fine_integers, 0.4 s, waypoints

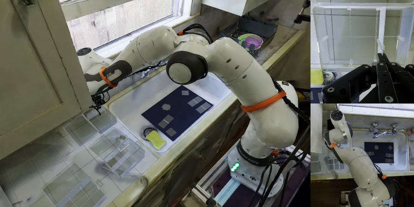R 692 310 81, 3 0 -100, 100 7 3, 1. Camera -49 565 868, 51 -46 -73, -67 -74 0
69211,30959,8087,21291,22864,307,142

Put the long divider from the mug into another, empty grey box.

69231,30946,7939,21308,22853,305,47
